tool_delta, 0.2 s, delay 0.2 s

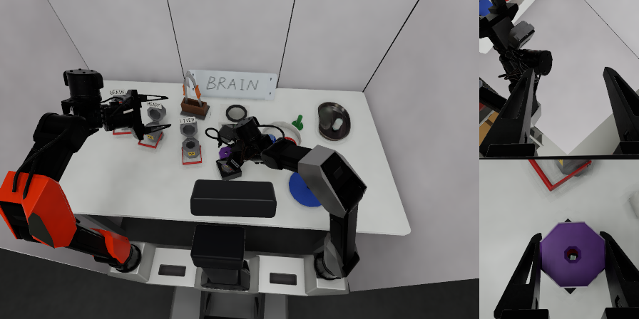R -25 777 437, -64 71 30, 43 0 91, 48. L -183 550 432, 81 38 44, -5 -70 71, 62. Camera 899, 2 88 48, 100 -2 0

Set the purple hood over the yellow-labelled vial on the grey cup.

R478505510500499501457 L500500500500500500501
